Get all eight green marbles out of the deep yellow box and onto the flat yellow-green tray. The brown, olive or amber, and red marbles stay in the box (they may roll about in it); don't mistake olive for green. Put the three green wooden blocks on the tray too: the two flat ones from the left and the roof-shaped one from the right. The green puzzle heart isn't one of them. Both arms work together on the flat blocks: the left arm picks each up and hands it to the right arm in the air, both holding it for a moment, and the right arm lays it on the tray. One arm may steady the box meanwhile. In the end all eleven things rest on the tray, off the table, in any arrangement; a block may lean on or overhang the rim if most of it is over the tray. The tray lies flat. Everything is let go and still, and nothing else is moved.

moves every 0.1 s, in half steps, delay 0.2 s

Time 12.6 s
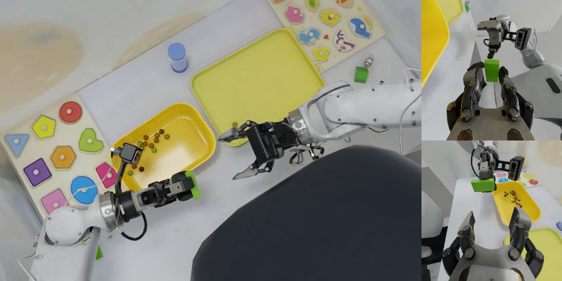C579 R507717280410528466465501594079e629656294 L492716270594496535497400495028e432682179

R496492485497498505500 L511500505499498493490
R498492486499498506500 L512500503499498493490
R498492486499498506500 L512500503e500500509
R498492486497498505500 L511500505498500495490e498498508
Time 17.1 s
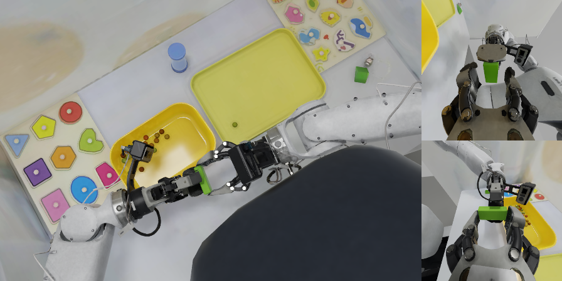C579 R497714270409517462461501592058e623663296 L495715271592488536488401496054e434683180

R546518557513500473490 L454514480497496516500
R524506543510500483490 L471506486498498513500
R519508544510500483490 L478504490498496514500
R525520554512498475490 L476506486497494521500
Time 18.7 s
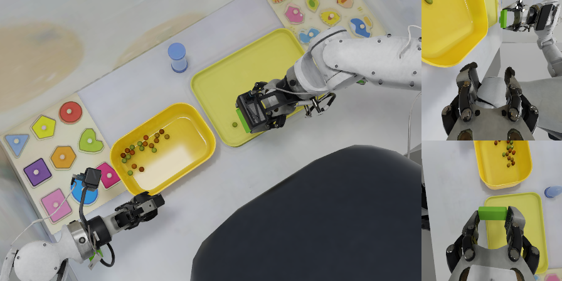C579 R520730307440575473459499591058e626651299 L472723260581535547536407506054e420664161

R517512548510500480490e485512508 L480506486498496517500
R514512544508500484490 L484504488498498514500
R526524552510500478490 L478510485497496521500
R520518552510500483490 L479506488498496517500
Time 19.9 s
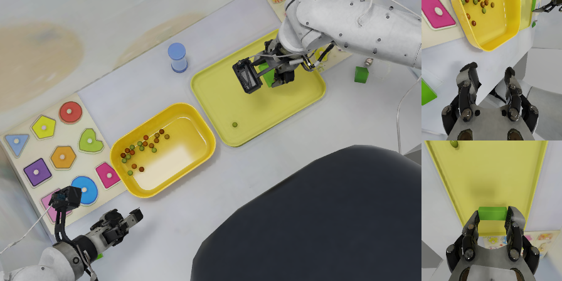C579 R536745338482598491457500590058e611656307 L458729252555566551569430518054e417649151

R513530533512498475490 L453518469494494526500
R508522521509500482490e462496515 L453520469494492526500
R505520513504500491490e477492511 L457520468493492528500
R503518512 L462522468493494528500
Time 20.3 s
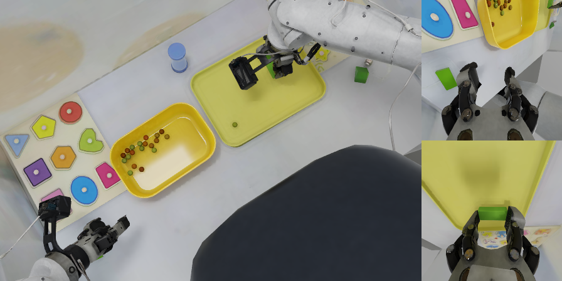C579 R539750344499600500456500590058e604658309 L447732248538577552580445523054e417643148

R501510507500500500516 L468518474494494526500
R500504500500500500516 L470520475494494526500
R501502498500500500512 L475518479495494524500
L477518478495494524500
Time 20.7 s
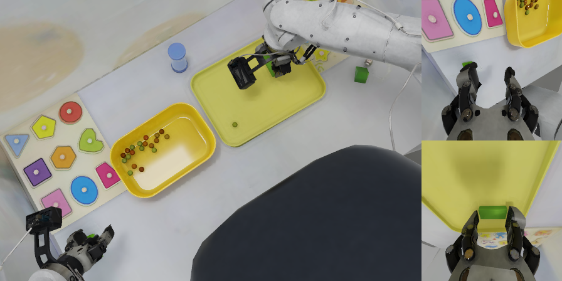C579 R539752346500600501456500590071e601657310 L438736243517585550589465530054e417639146

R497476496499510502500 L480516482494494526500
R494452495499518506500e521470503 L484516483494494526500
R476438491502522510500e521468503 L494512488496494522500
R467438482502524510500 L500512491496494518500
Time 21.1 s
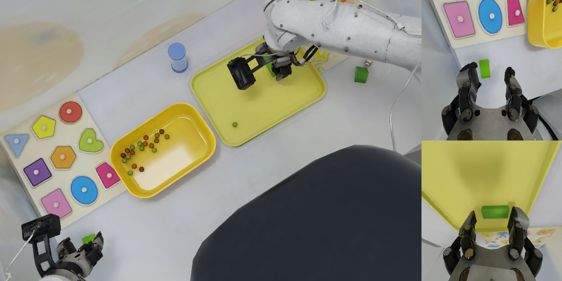C579 R539749344498600499462500593073e603656310 L431739239496588547592485536054e417639146

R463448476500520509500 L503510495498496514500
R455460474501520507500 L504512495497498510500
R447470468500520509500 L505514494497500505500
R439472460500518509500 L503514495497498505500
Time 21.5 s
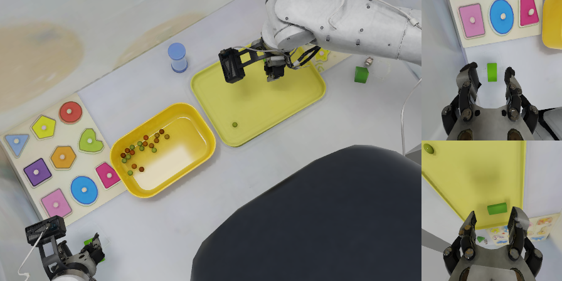C579 R532739340494600501480497598073e605652311 L430741238484588545592497539054e417643147

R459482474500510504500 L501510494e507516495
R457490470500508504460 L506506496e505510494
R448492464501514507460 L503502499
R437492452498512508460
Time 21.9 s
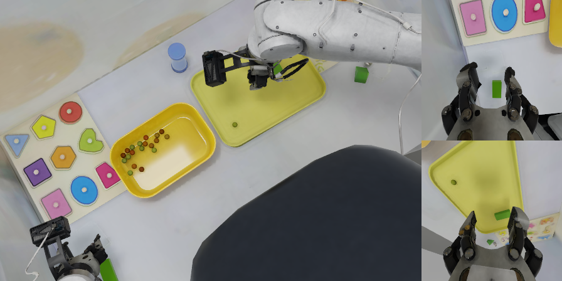C579 R523736334490599503491496600060e602653311 L430743237481588544592500540054e418645147

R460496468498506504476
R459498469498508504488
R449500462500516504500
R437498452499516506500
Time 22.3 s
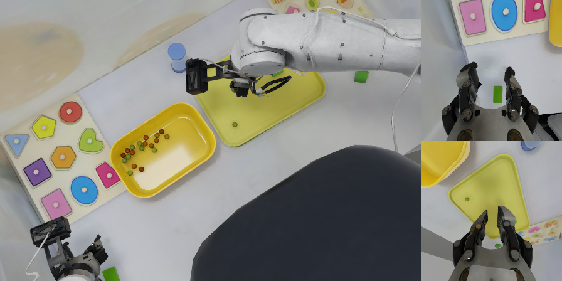C579 R513735327486599504499496600018e597655312 L430743237481588544592500540054e418646147

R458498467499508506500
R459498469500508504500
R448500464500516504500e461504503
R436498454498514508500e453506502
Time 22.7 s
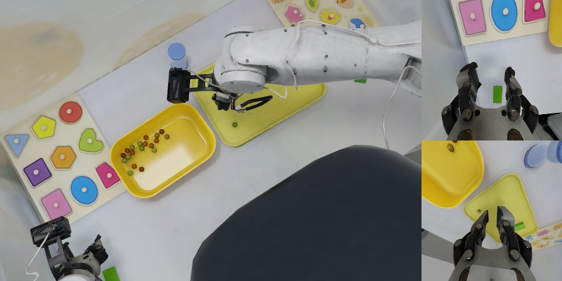C579 R504735320483598506510496599017e590658312 L430743237481588544592500540054e418646147

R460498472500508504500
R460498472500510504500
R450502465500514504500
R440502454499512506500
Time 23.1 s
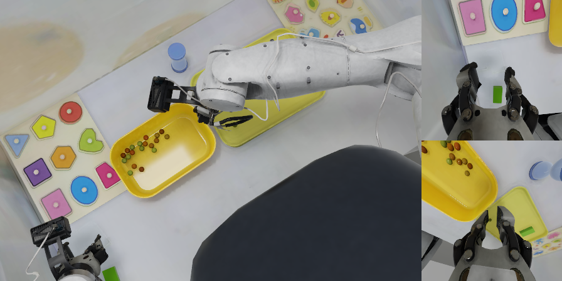C579 R494734313480598508520496598017e583660312 L430743237481588544592500540054e418646147

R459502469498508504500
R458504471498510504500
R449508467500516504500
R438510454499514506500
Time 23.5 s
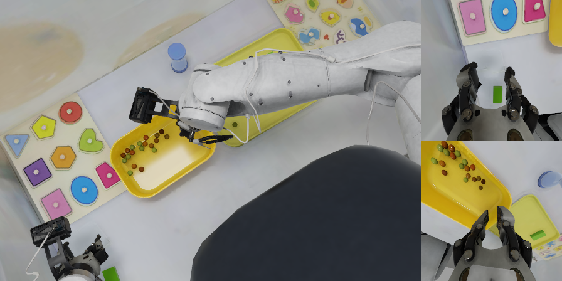C579 R484735306478597509528497596017e574663310 L430743237481588544592500540054e418646147

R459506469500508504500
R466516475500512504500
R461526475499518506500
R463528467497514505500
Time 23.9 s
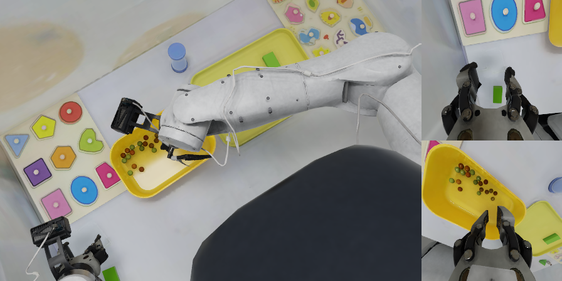C579 R475737300475596512537498593017e566666307 L430743237481588544592500540054e418646147

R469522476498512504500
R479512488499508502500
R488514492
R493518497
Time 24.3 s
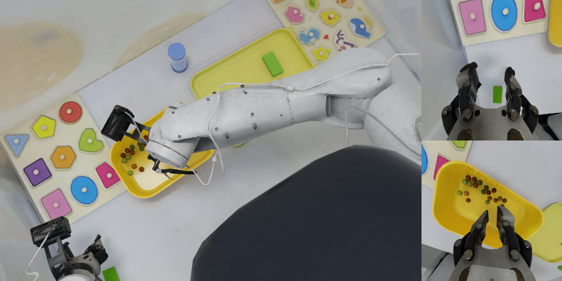C579 R469742294474596514545500589017e561670303 L430743237481588544592500540054e418646147

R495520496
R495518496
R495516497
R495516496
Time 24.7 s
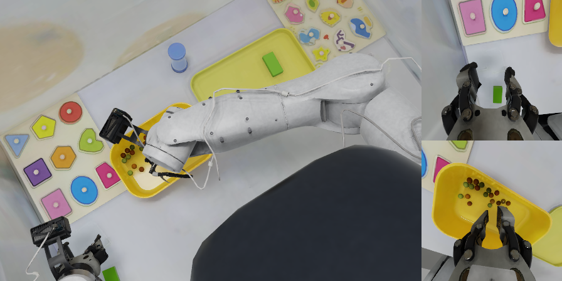C579 R468745294473595514546500589017e560672301 L430743237481588544592500540054e418646147

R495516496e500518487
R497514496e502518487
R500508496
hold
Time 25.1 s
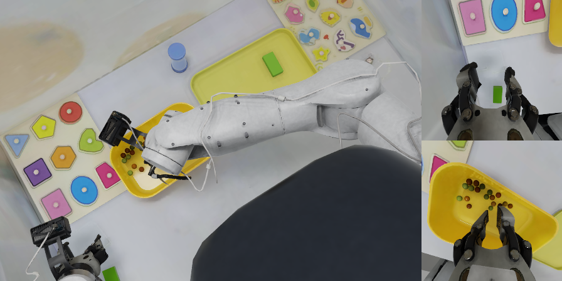C579 R467748293474595514545499589017e559674300 L430743237481588544592500540054e418646147

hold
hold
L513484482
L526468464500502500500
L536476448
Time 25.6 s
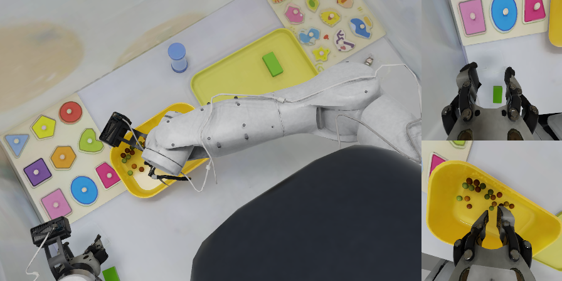C579 R467748293473595514545500589017e559675299 L431742236481588544592500540054e418643146

L537492447500504500500
L537504447
L530504457
L521502470
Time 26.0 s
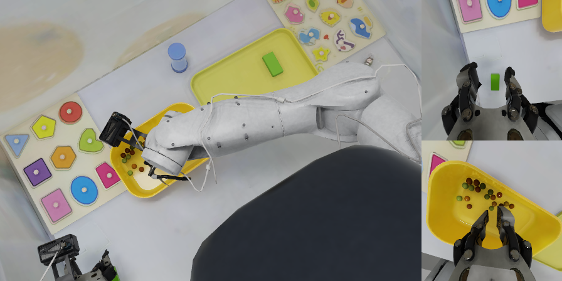C579 R467748293474595514545500589017e559675299 L437739227482587545592500538054e418636143

L518506477
L513512482
L513514482
L510510485
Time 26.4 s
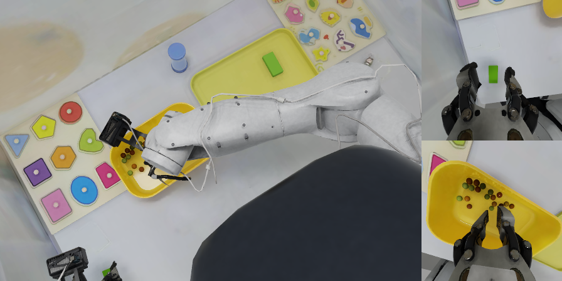C579 R467748293474595514545500589017e559675299 L441740222482588544593500538054e418634143

L509510486
L506510487
L508510488
L507508490
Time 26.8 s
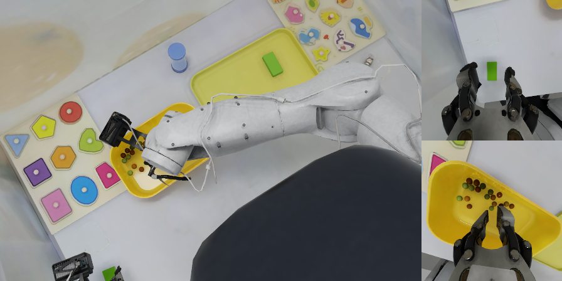C579 R467748293474595514545500589017e559675299 L442742220482588544592500538054e419635142

L503506493
L500502496
hold
hold
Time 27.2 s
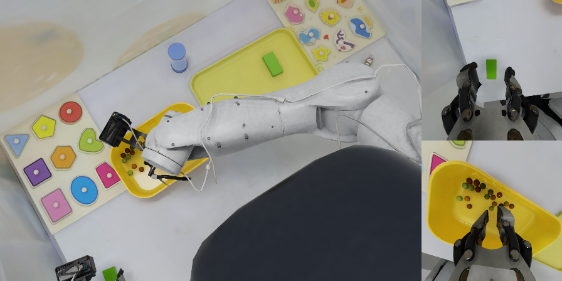C579 R467748293474595514545500589017e559675299 L443743219482588544592500538054e419635142

hold
R497510501
R497520501
R500520500 L501526498
R500516500 L501552498500502500500
R498512499 L502554496
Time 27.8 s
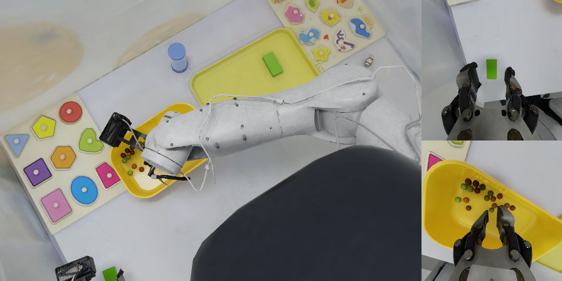C579 R467751293474596514546500589017e559676298 L443744219482588545593500538054e419637142

R500510500 L499544497
R500506500 L500528500
R500504500 L501518498
R500502500501498503490e505510494 L500508500500500500464
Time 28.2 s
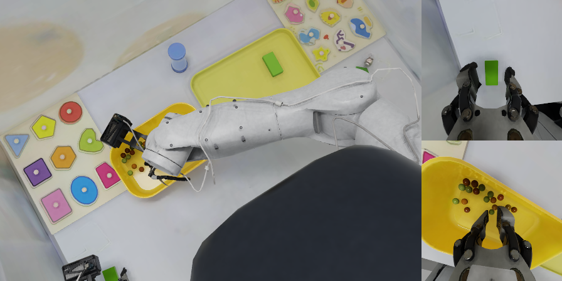C579 R466753293474596513546500589017e559677297 L443753219482588544593500537054e420644142

R500502500501498503490e505510494 L502502501500500500464
R502502496500500500495 L502500501500500500476
L502500501500500500489
L502500501500500500489
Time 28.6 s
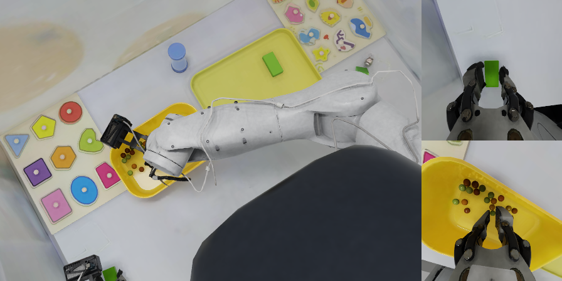C579 R466753293472595514545500589011e559678297 L443754218482588544593500537030e420644142

L502500501500500500489
R504480502500500500505 L500470500508500502490
R507460503 L499440502517500506490
R520436514 L498426499518500509490
R534424521 L503426499519500507490
